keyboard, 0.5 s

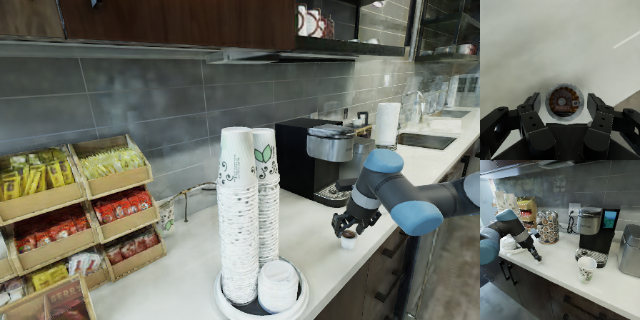R 313 460 638, -5 93 37, 99 0 15, 60. Camera 516, -2 31 95, 100 6 0

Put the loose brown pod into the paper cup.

> f1
